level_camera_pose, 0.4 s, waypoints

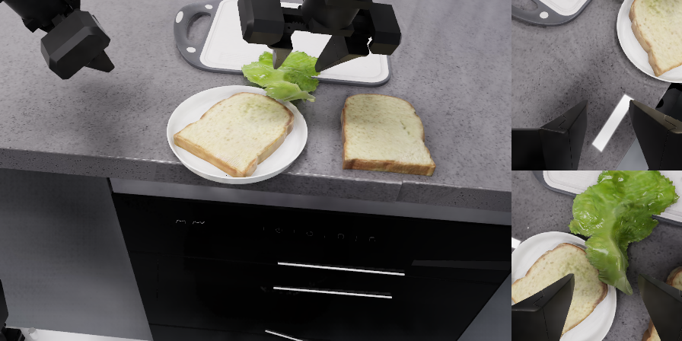R 65 331 508, -25 93 28, 96 19 21, 54. L -177 316 488, 41 88 25, 51 1 -86, 35. Camera 420, 2 72 69, 100 -3 0
R516583377475593528596519521054 L456579372541588525551501414035

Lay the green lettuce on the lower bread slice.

R517583379470591527594523526054
